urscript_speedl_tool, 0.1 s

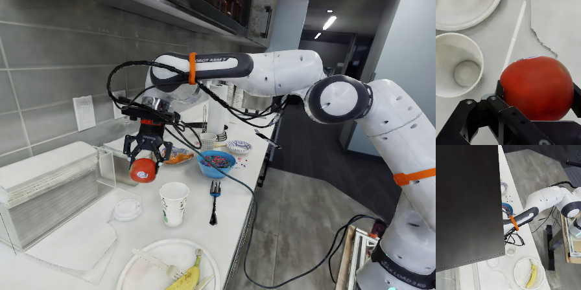R -187 351 552, -6 88 -47, -100 -4 5, 71. Camera 500, 4 40 91, 99 -11 0

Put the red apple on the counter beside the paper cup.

speedl(in_tool([-0.216, -0.144, 0.014, -0.44, 0.19, 0.56]), a=5)
rq_move(166)
